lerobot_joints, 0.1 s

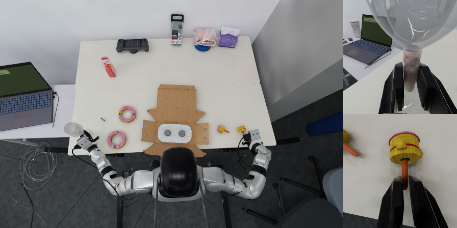R joints 22 -62 -30 13 37 25 47, 199 -399 38, 68 14 -73, 19 -98 -1, 7. L joints 3 46 22 28 -50 -12 -1, 251 493 87, 82 57 -8, 57 -82 3, 14. Camera 34 27 1016, 31 -1 -95, -4 -100 0
{"right_j1.pos": 21.9, "right_j2.pos": -61.6, "right_j3.pos": -29.8, "right_j4.pos": 13.2, "right_j5.pos": 36.8, "right_j6.pos": 24.8, "right_j7.pos": 47.4, "right_grip.pos": 8, "left_j1.pos": 2.6, "left_j2.pos": 45.6, "left_j3.pos": 22.3, "left_j4.pos": 27.6, "left_j5.pos": -49.8, "left_j6.pos": -11.9, "left_j7.pos": -0.9, "left_grip.pos": 17}

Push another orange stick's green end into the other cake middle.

{"right_j1.pos": 22.6, "right_j2.pos": -62.0, "right_j3.pos": -29.7, "right_j4.pos": 13.1, "right_j5.pos": 36.6, "right_j6.pos": 25.3, "right_j7.pos": 47.5, "right_grip.pos": 42, "left_j1.pos": -0.8, "left_j2.pos": 43.6, "left_j3.pos": 20.8, "left_j4.pos": 37.1, "left_j5.pos": -46.7, "left_j6.pos": -17.6, "left_j7.pos": -5.4, "left_grip.pos": 0}
